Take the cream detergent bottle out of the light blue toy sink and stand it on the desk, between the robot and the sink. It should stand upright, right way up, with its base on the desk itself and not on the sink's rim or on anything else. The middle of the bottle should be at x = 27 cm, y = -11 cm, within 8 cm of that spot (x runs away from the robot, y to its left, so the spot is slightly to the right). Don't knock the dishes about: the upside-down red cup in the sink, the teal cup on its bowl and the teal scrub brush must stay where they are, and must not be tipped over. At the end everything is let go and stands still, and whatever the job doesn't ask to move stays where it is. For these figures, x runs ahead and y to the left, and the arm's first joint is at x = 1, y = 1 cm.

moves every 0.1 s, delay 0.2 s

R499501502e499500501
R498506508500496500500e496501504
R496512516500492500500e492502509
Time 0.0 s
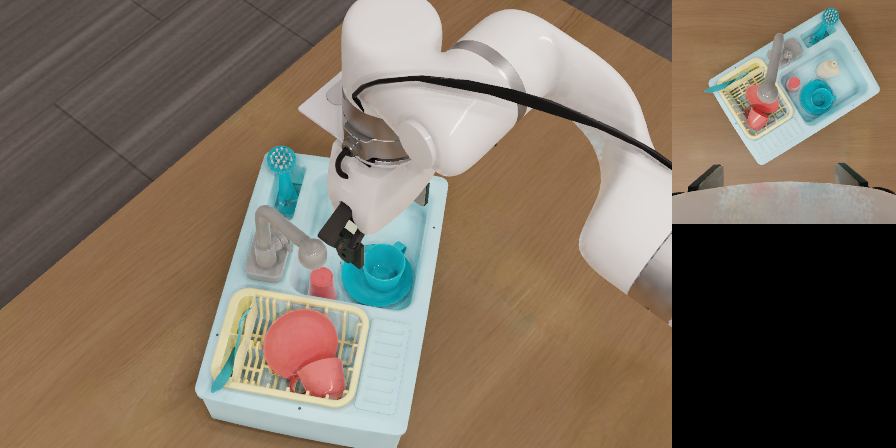C557 R512711383502600501567498574089e586665312

R496518524500490499500e489504513
R496524531500488499500e486505518
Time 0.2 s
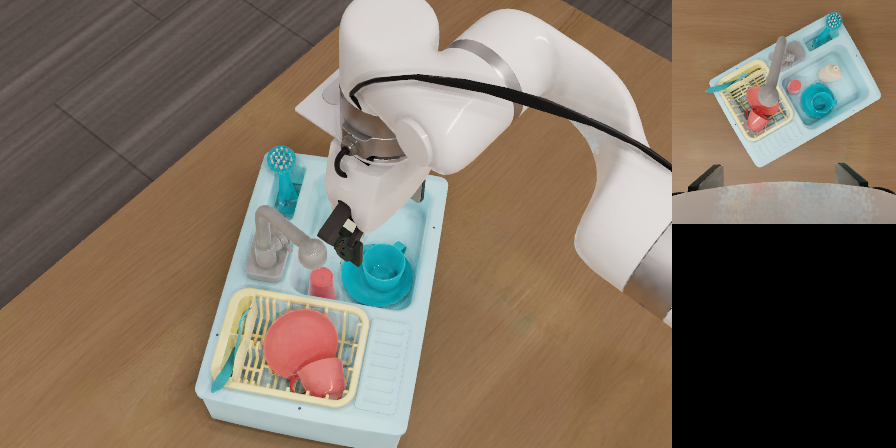C557 R511713386501600501562498579089e585666314

R495529535499486499500e484507522
R496534539499483499500e483509525
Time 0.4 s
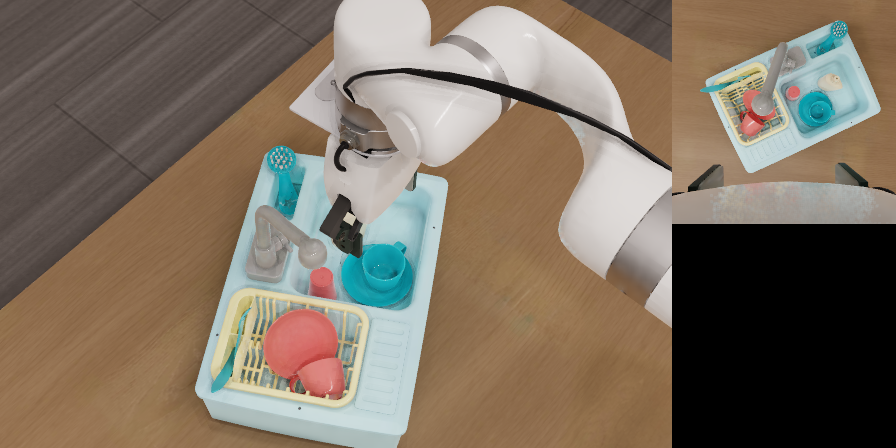C557 R510717392501600502553497585089e582667317

R498539542499482499500e484511527
R501543544499482498500e485514530
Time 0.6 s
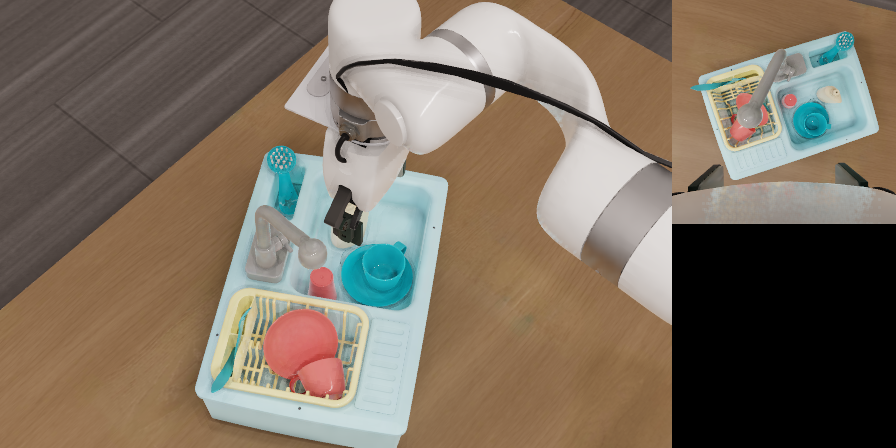C557 R508723401501600502540497591089e579669322

R503545544499481499500e487516531
R505547542498481500500e489517531
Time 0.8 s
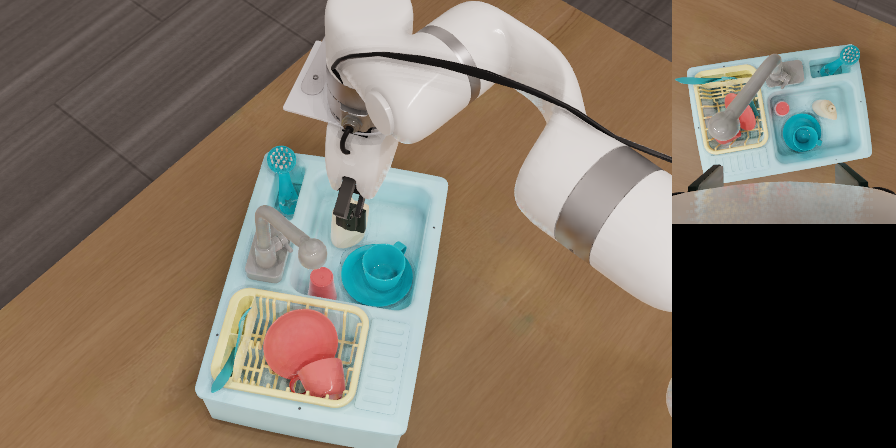C557 R509732410502600503526497596089e576671328

R509548541498481500500e491518531
R511548539498482500500e493519530
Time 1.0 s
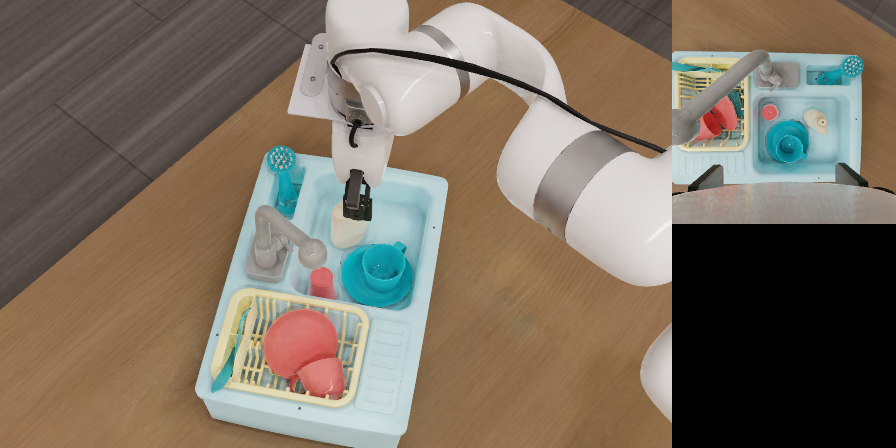C557 R509741419501600502510497599089e574675334

R512546535498484500500e495519528
R512542530499485500500e497518525
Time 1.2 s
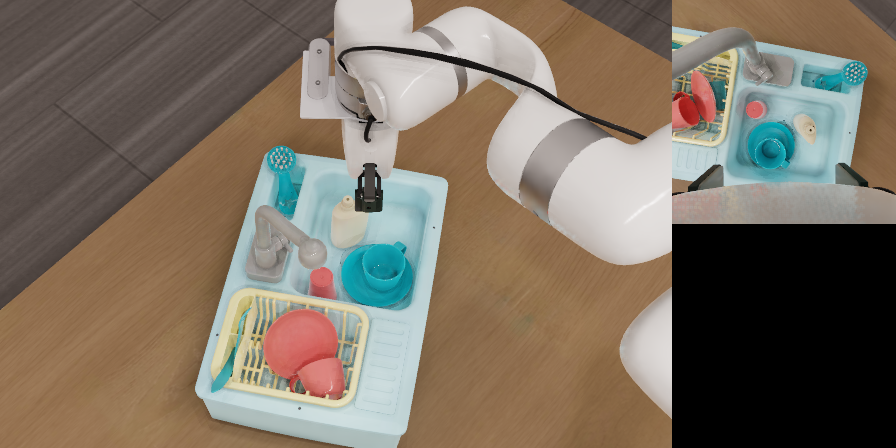C557 R512750428501600502495498600089e572678340

R511537525499487500500e499516521
R510531519499490500500e500514517
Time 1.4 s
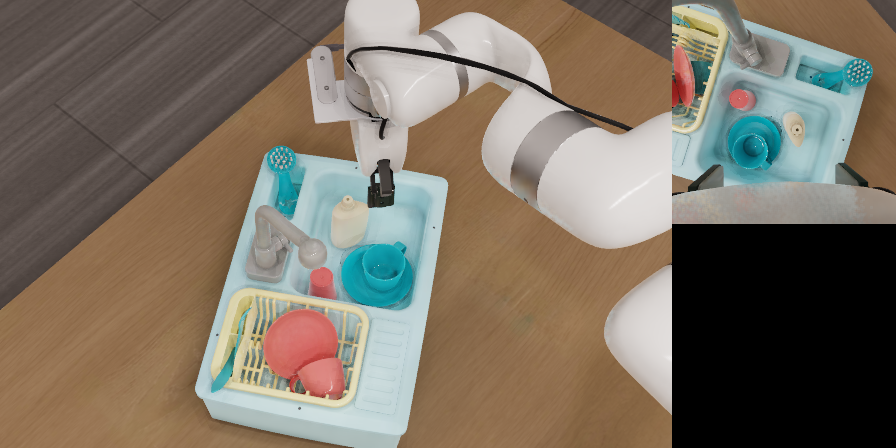C557 R514759435500600502482498598089e572682345

R508523514499493501500e501510512
R505513507499496501500e500506507
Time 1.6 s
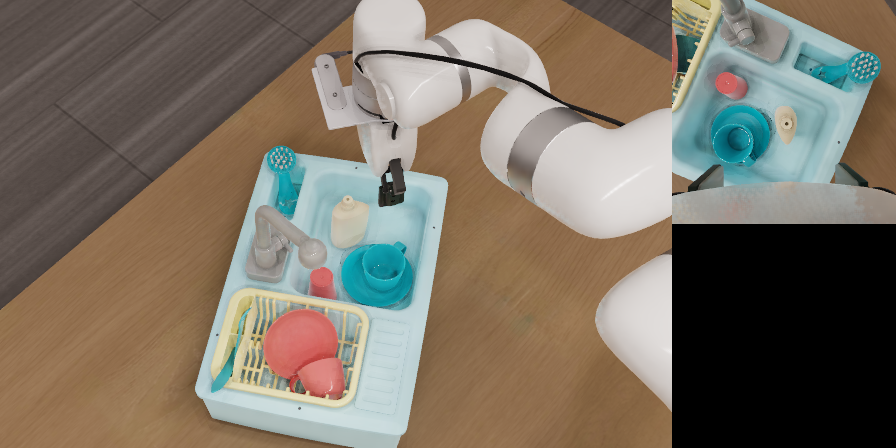C557 R516765439500600501474499596089e572685349

R502505503e500502503
hold
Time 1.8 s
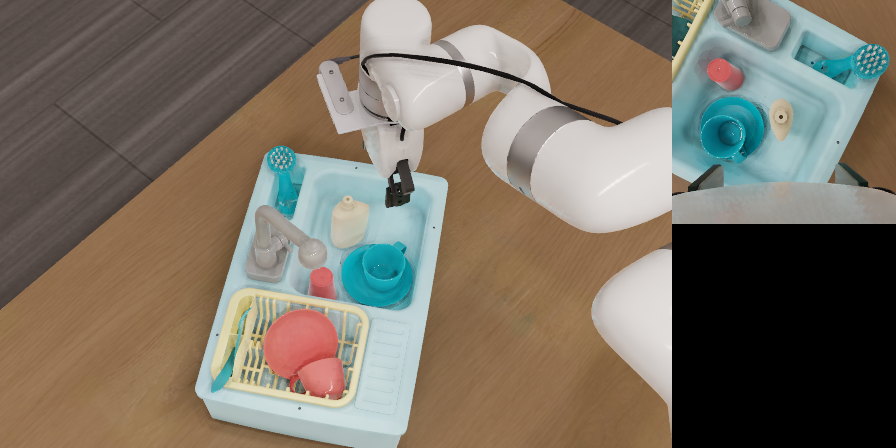C557 R517769441499600500470499595089e572686350

hold
hold
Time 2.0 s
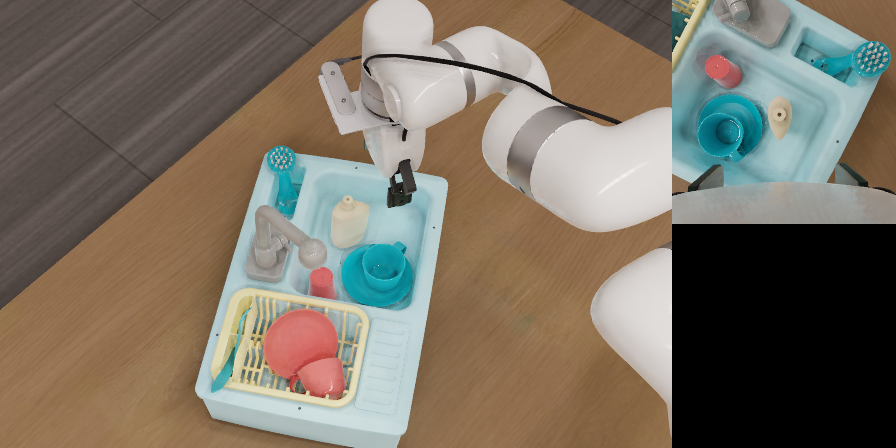C557 R517769441499600500470499595089e572687351

hold
R495503499500501500491
R490506497500501500491
R490506497500500500494
R491506497500500500490
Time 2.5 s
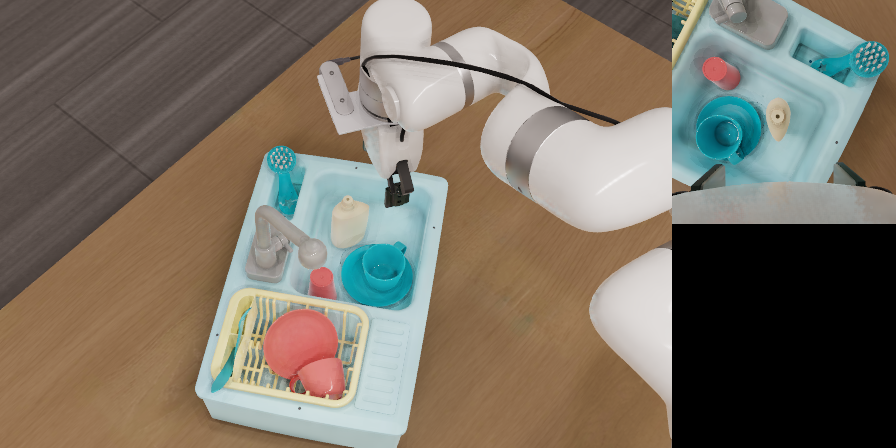C557 R515770441499600501471499596082e571687351

R490507497500500500491
R491507497500500499493
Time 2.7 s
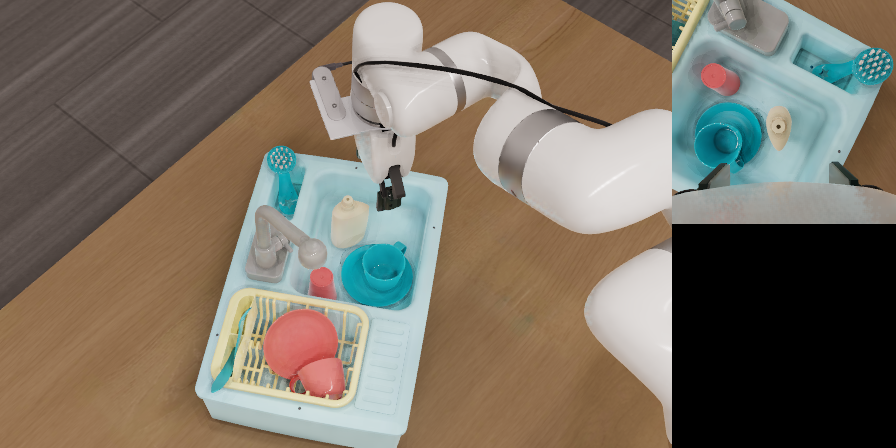C557 R514771440499600501472499596078e570688351

R491508497500500499489
R490509497500500500491
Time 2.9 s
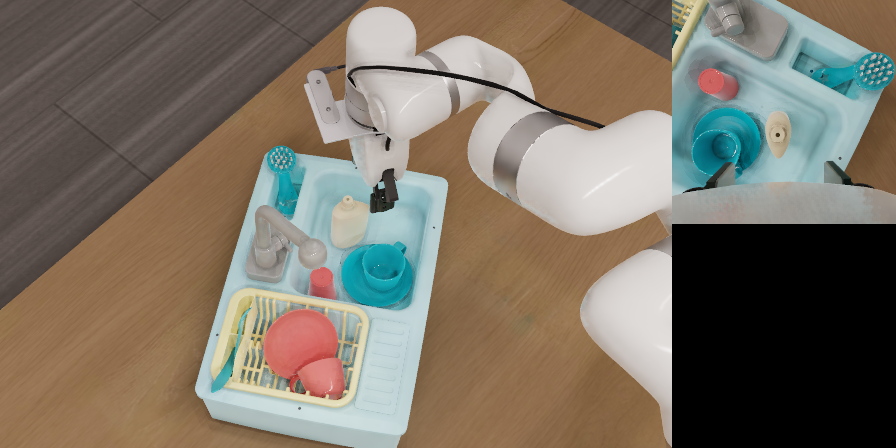C557 R512772440500600501472499596072e569688351

R493507497499500500494
R493508497499500500489
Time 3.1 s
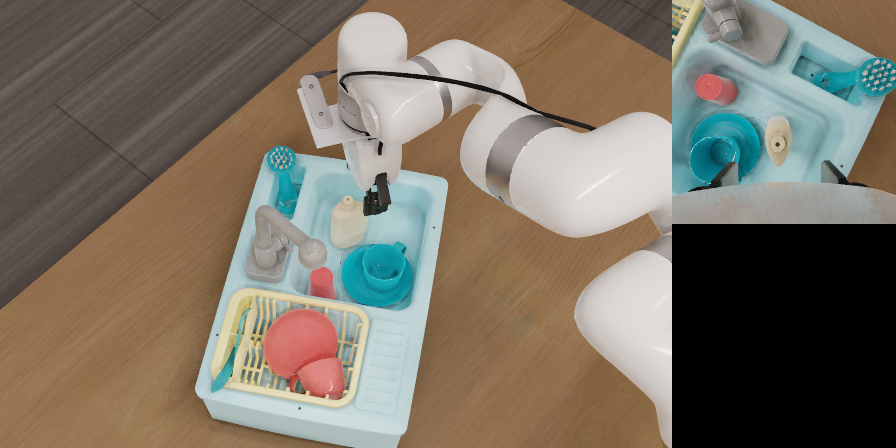C557 R510774439500600501472499596065e568689352

R492508498500500500490
R493509497500500500494
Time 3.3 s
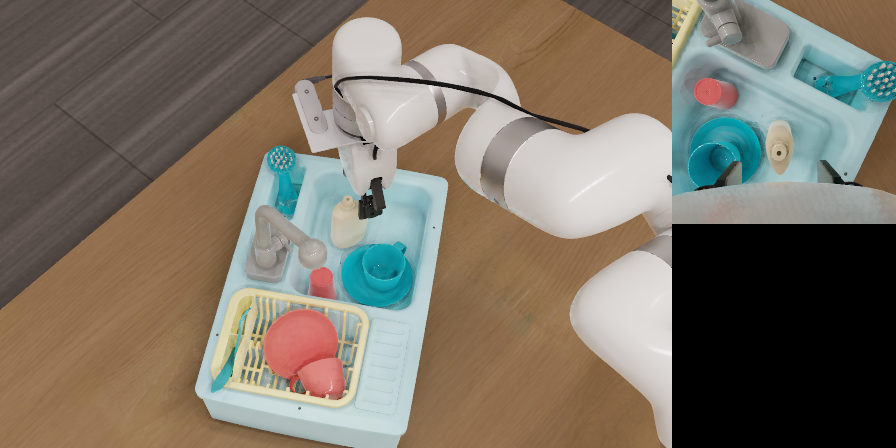C557 R508775439500600501472499596060e567690352

R494508498
R496509498
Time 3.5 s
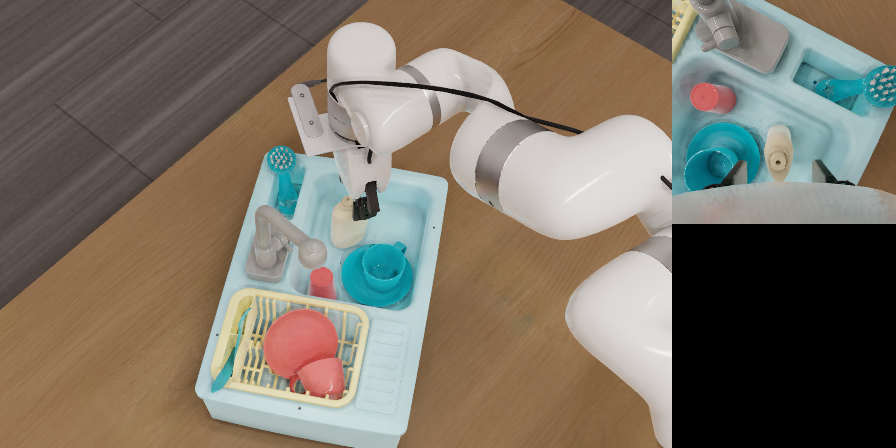C557 R507777438499600501472499596054e567691353

R497510498
R497508498
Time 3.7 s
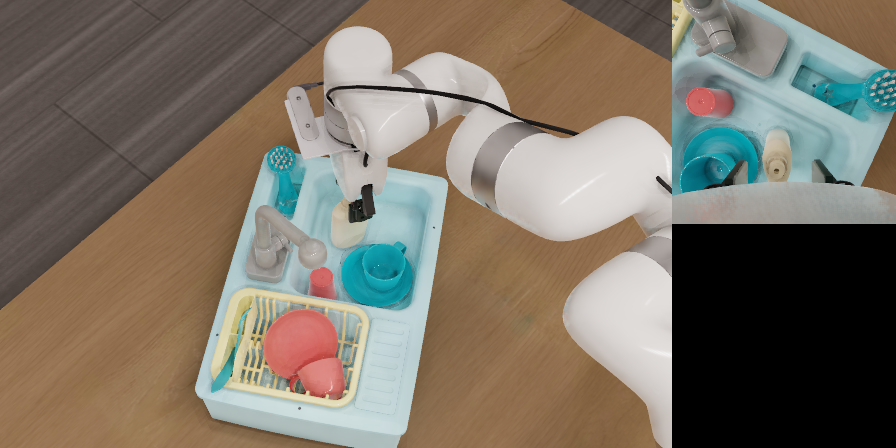C557 R506779438499600501473499596054e566691353

R498507498
R499507499
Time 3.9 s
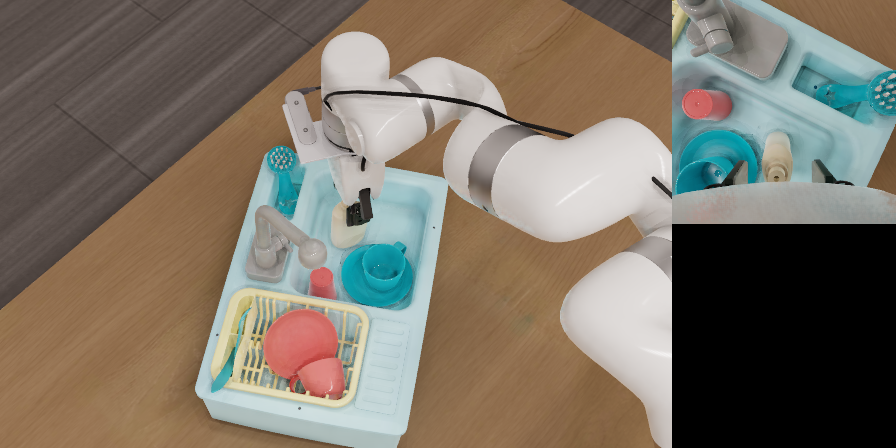C557 R505780438499600501473499596054e566692353

R499507499
R499507499
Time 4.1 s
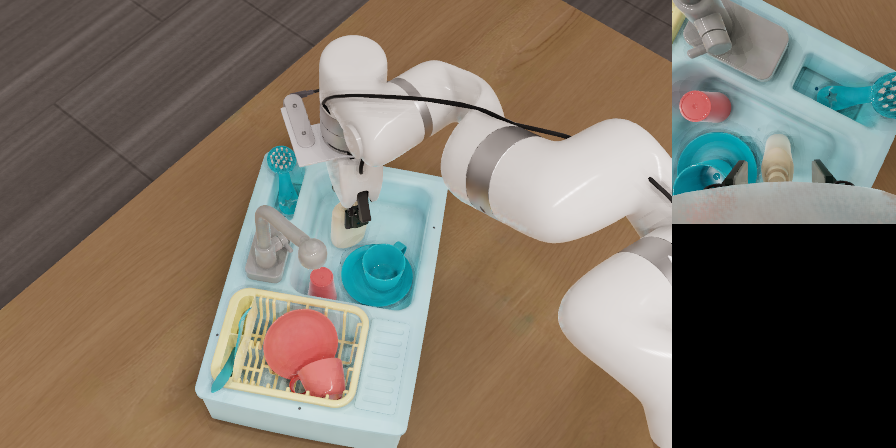C557 R505781438499600501472499596054e566692353

R499506499
R500505499
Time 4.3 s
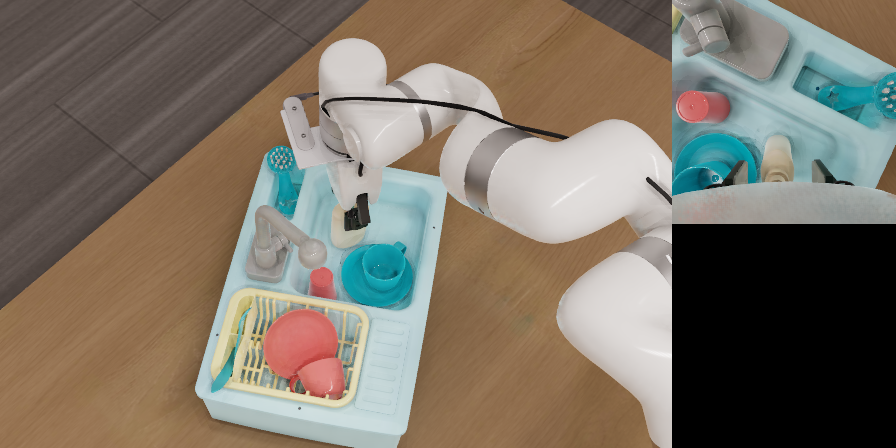C557 R505783438499600501472499596054e565693354

R500504499
R500503499
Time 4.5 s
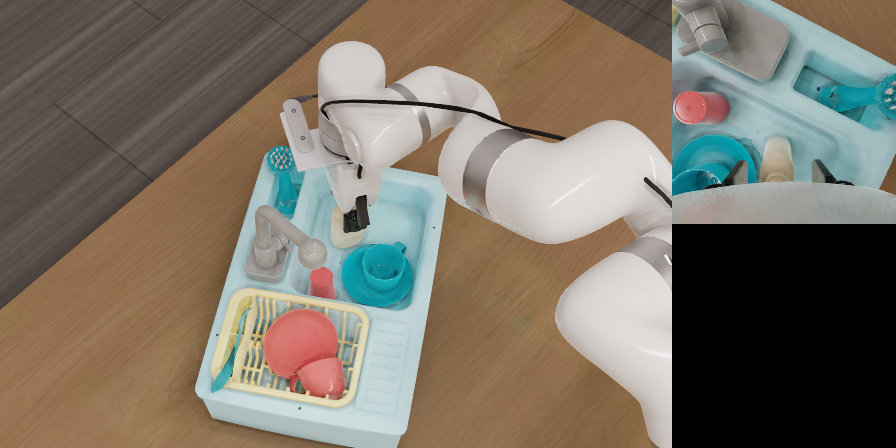C557 R505784438499600501472499596054e565693354

R500504499
R500504499
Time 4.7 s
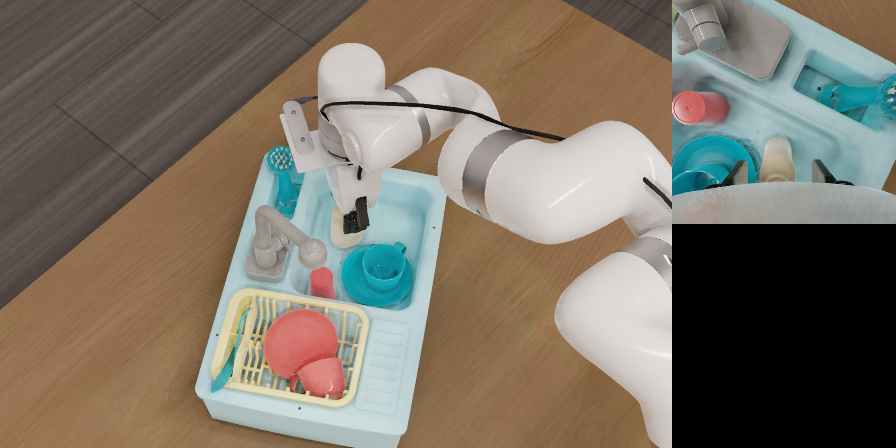C557 R505784438499600501472499596054e565693354

R501504499
R500504499
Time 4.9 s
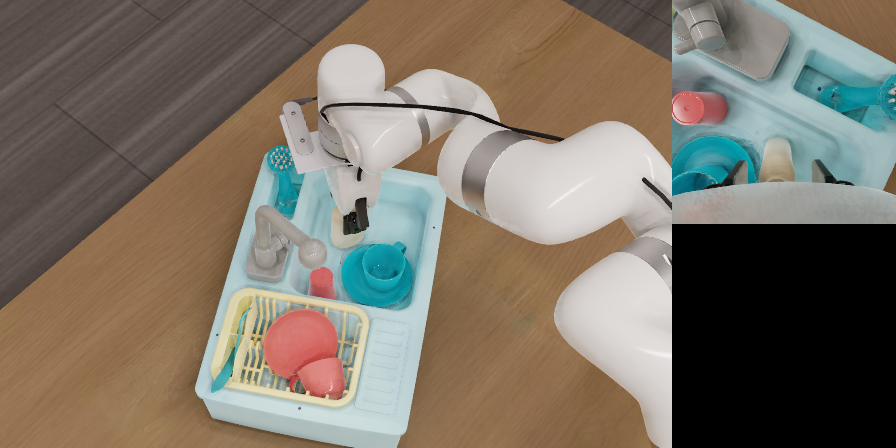C557 R505785438499600501472499596054e565693354

R500504499
R500504499
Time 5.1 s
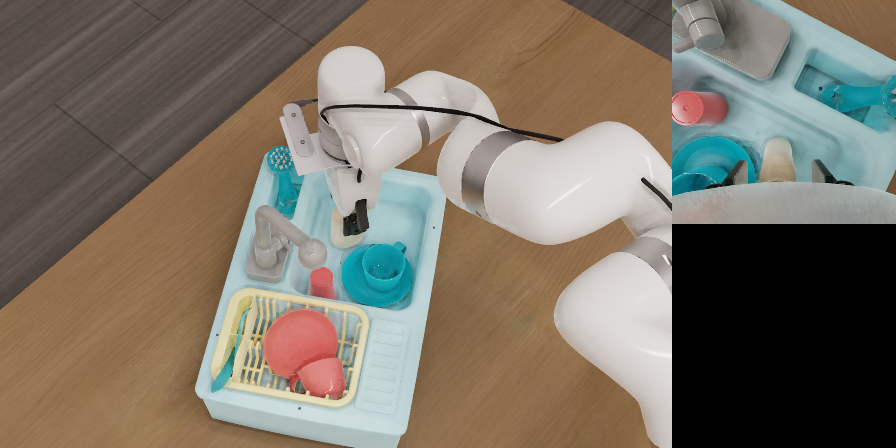C557 R505785438499600501472499596054e565693354

R500503500
R501504500
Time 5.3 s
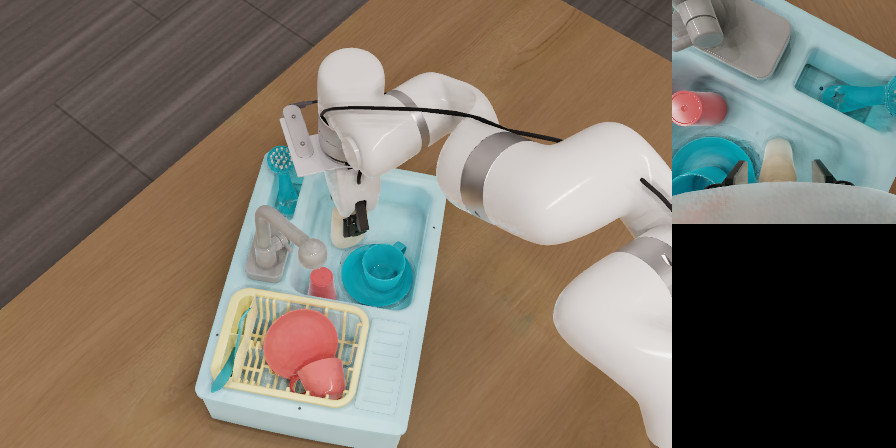C557 R504786438499600501472499596054e565694354

R500504500
R500504499
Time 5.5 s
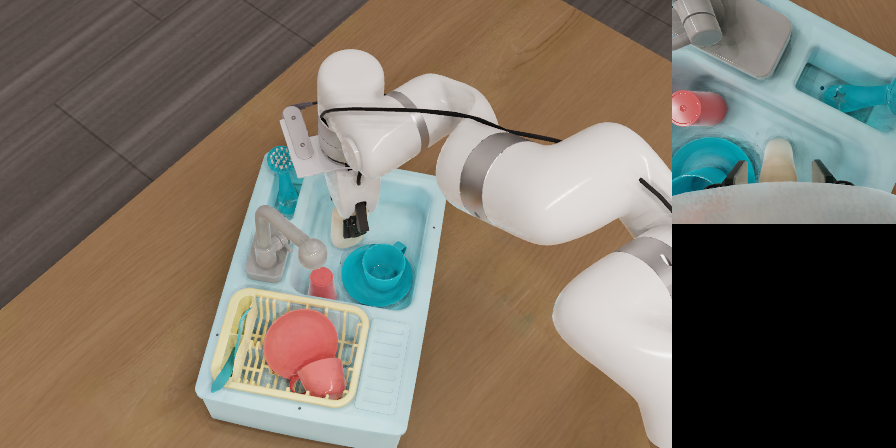C557 R504787438499600501472499596054e565694354

R501503499
R501501499500500500460
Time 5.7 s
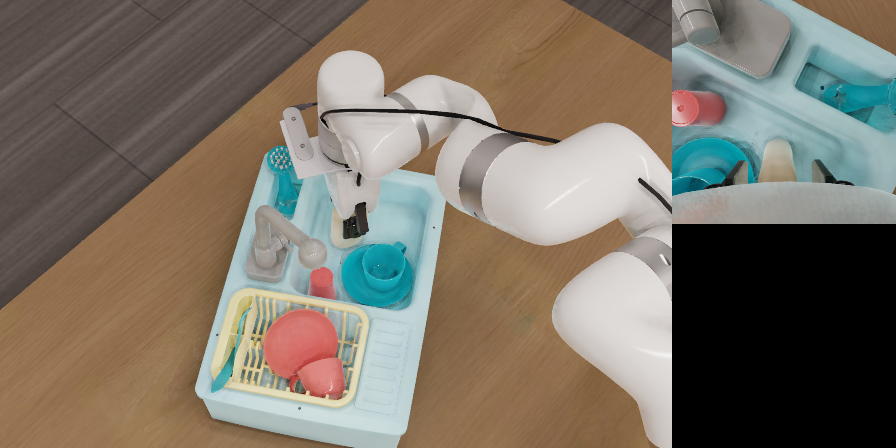C557 R504787438499600501472499596054e565694354

R500500500500500500460
R500500500500500500460
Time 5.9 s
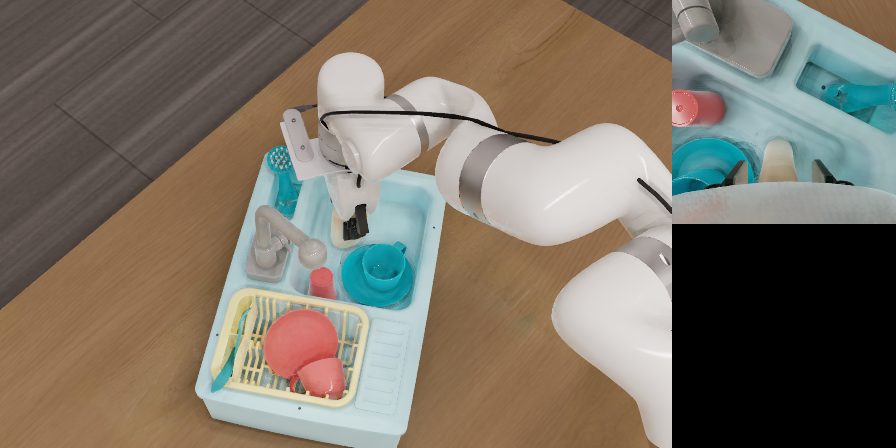C557 R505788437499600501472499596043e565694354

R500500500500500500472
R500500500500500500472
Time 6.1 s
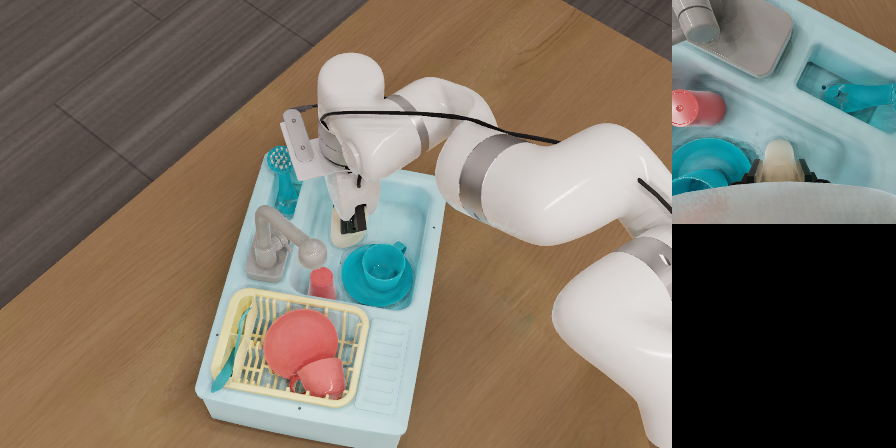C557 R504788438499600501472499596029e565694354

R500500500500500500472
hold
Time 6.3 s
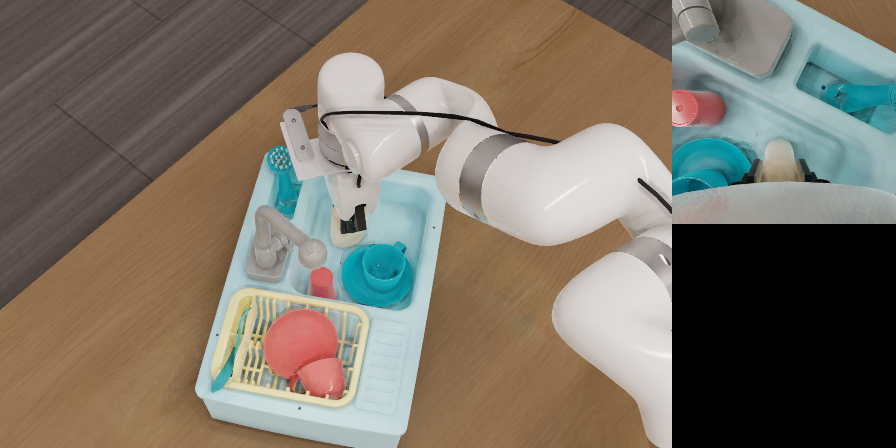C557 R505788438499600501472499596029e565694354

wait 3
R500491500
R500482500
R501468500501501500490
R502460497501502500490
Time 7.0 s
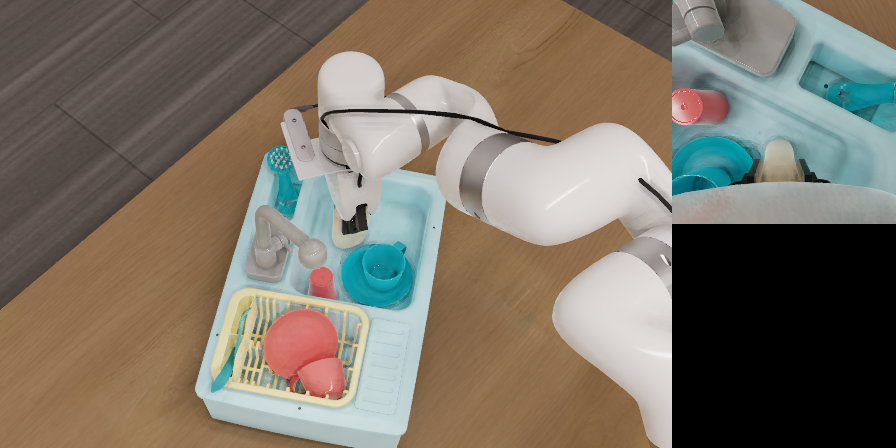C557 R505785437500600500473500596029e565693354

R508459490501505501490
R514462484501508501490
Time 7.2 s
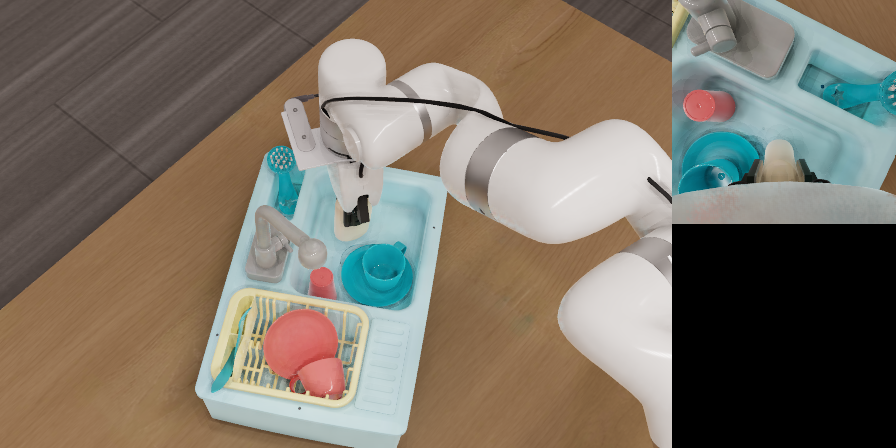C557 R506777436501600500474500597029e566690351

R518470482500508500490
R516476484500507500490
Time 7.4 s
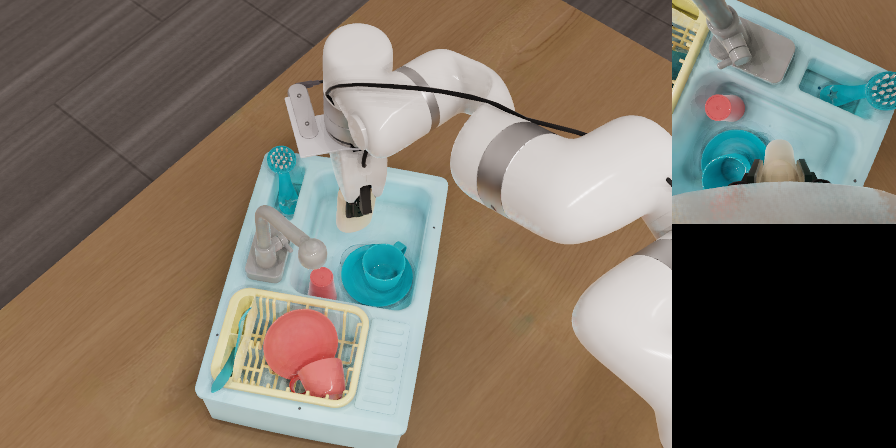C557 R509770433500600500480500598029e569685348

R510488491500504500490
R503496498
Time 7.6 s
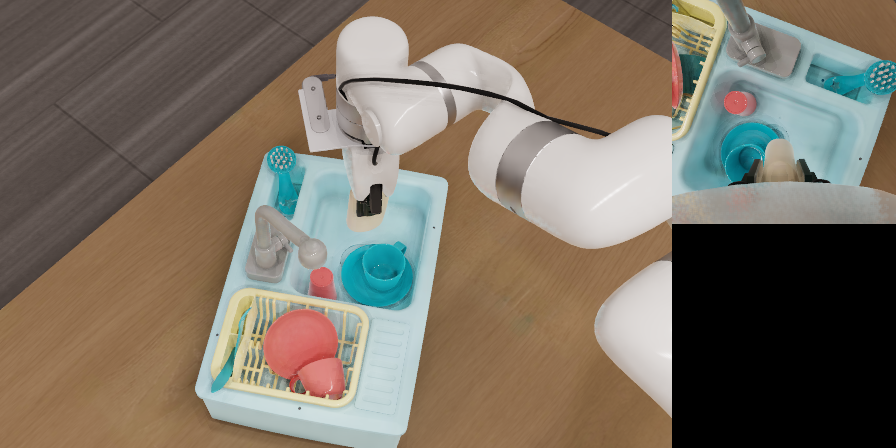C557 R512765429500600500486500599029e571681344

hold
hold
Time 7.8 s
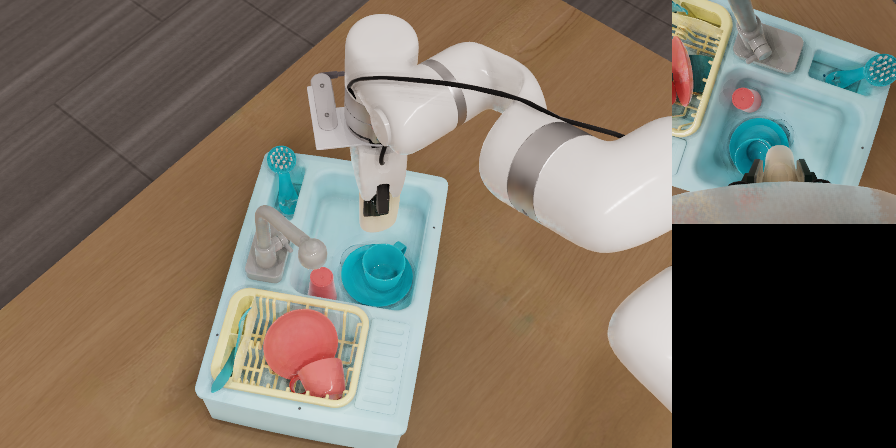C557 R513764429500600500486500599029e572680343

hold
R501500499e501498498
R505499496e503495495
R511499491501501500490e507491490
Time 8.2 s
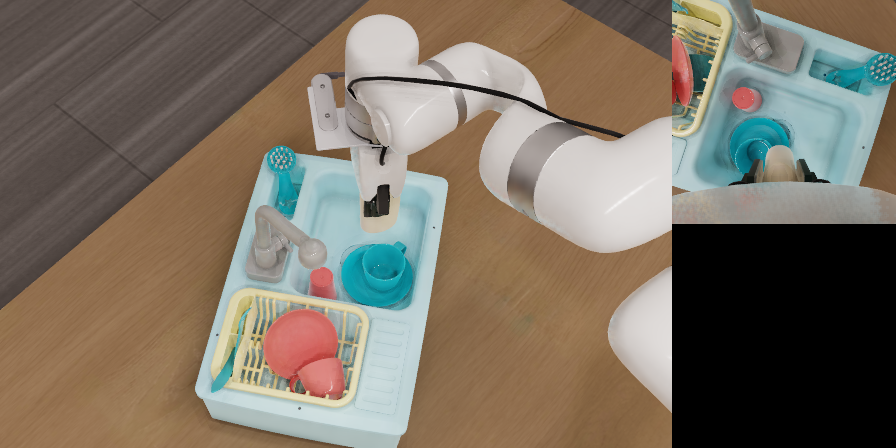C557 R513764428500600500487500599029e573680342

R517499487501503499490e511487485
R523499482500504499490e513485481
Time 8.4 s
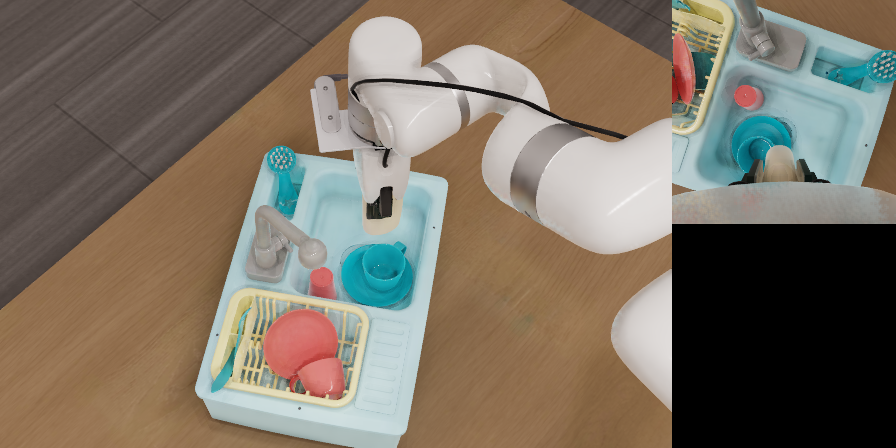C557 R515764427500600501487499599029e574678340

R526499478500504500490e516483476
R531501474500504499490e518482472
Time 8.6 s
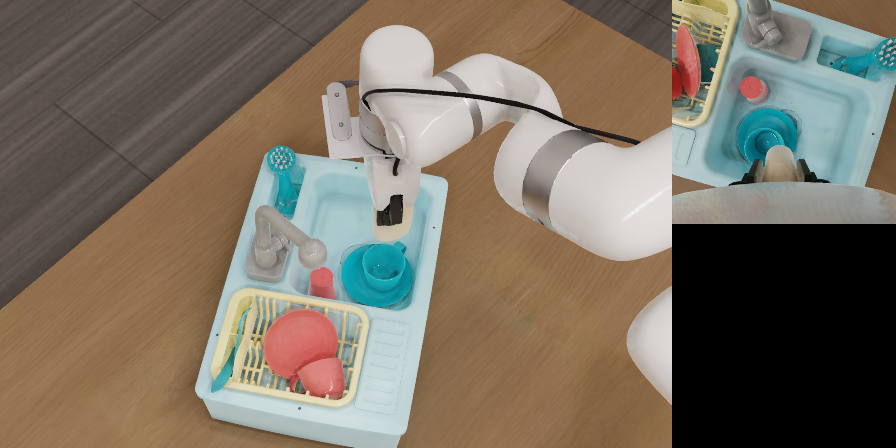C557 R519764424500600501490499600029e576675337

R535503469500505499490e520483468
R537506465500506500490e521484464
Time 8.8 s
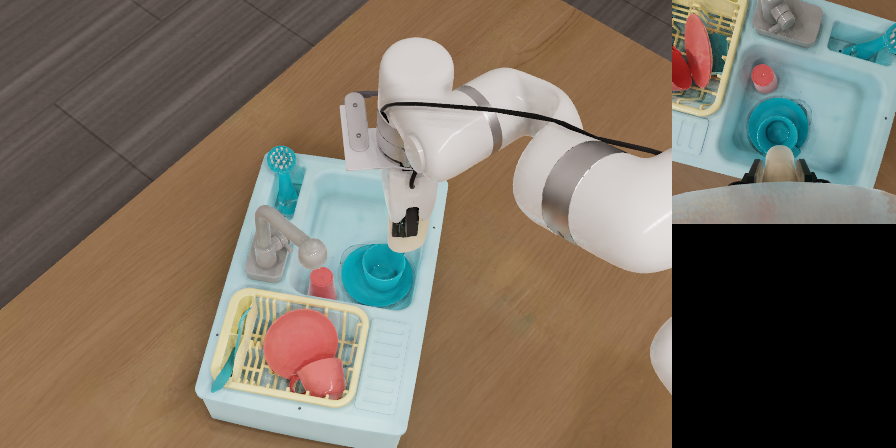C557 R525765419501600501493499600029e580672331

R539508462500506500490e522486461
R541511459500506499490e523488460
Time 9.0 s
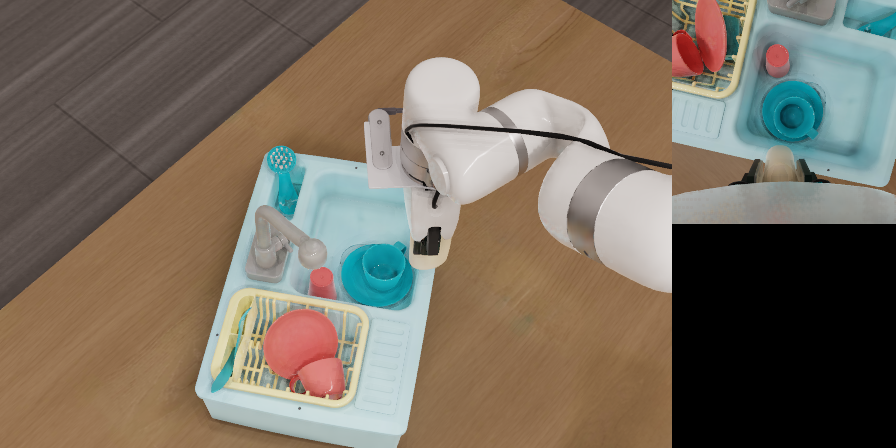C557 R532766412501600501498499600029e584668324

R540514457500506500490e522491458
R539516455500506500490e522494458
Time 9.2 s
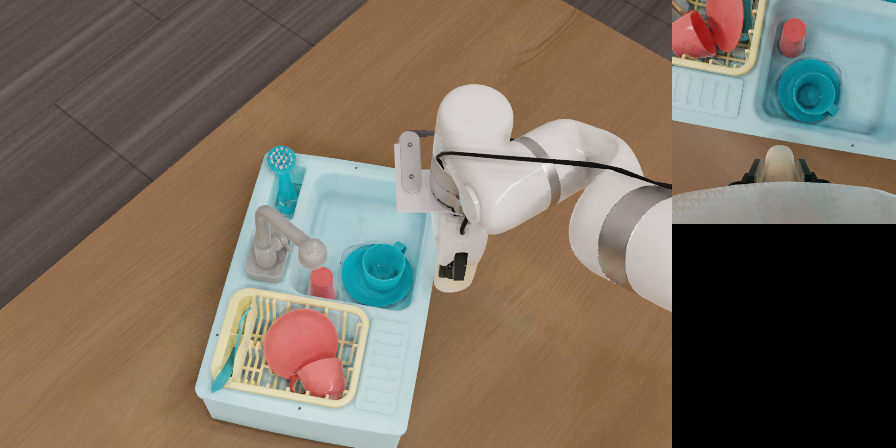C557 R541768403501600501502499600029e589666316

R537518455500507500490e520497458
R533519456500506501490e518500461
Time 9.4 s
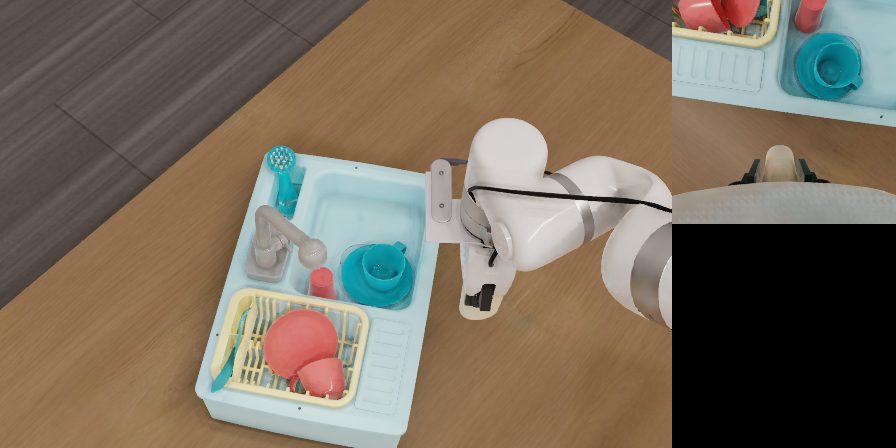C557 R549772395501600501507499600029e593665308

R530520458499505500490e516502464
R526519462499505500490e514504468
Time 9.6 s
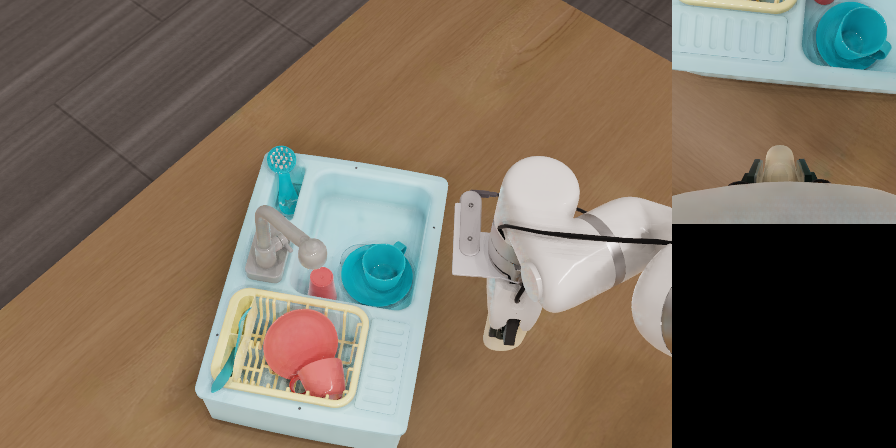C557 R556776386500600501511499599029e597665300

R521518467500505501490e512505471
R517515473500504501490e510505476
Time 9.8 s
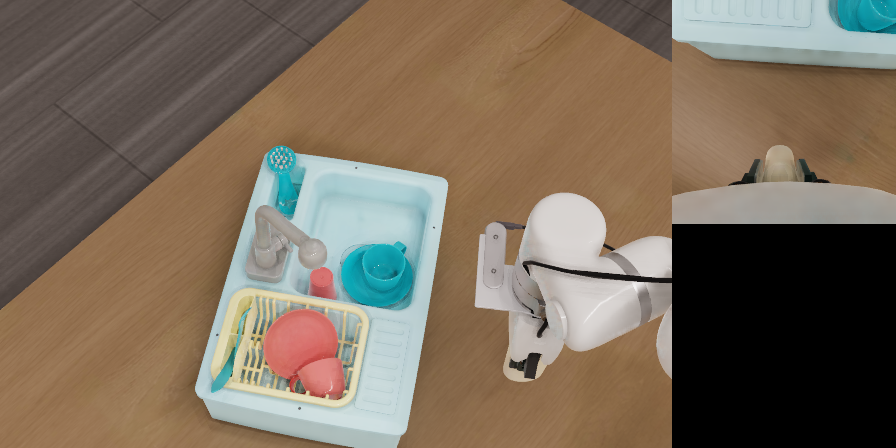C557 R561780378501600501515499599029e600665294

R513511480e507504483
R507507488e504503490
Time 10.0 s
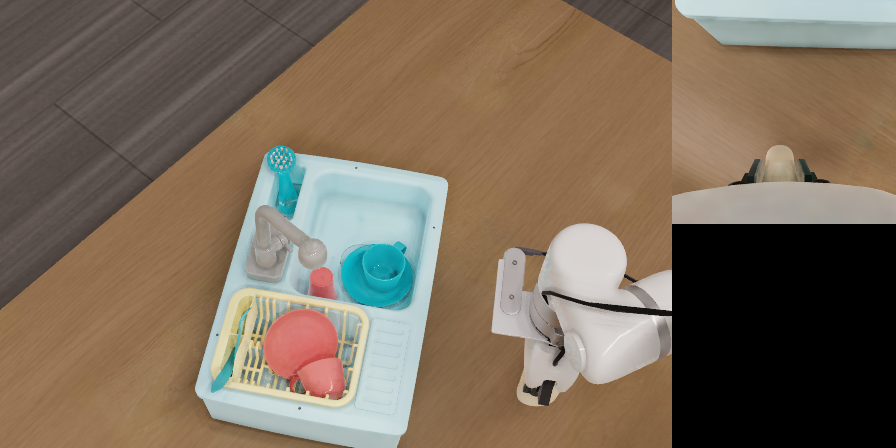C557 R565784372500600501518499598029e602666289

R503503495e502501496
hold
